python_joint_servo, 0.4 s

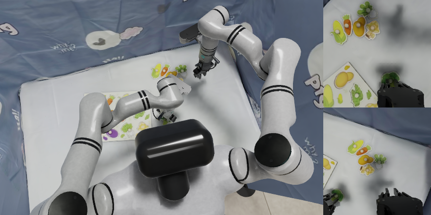R joints 63 83 -127 -53 -102 -90 188, 374 -246 86, -11 -3 -99, 34 -94 -1, 22. L joints -83 -123 133 60 118 84 -211, 241 -54 26, -1 1 -100, -77 -64 0, 22. Camera 39 17 950, 26 -7 -96, -24 -97 0
right.servo_j([1.093, 1.451, -2.225, -0.928, -1.772, -1.574, 3.275])
right.gripper.move(0.022)
left.servo_j([-1.443, -2.154, 2.324, 1.047, 2.053, 1.468, -3.681])
left.gripper.move(0.022)

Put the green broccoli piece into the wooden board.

left.servo_j([-1.444, -2.169, 2.346, 1.002, 2.052, 1.429, -3.664])
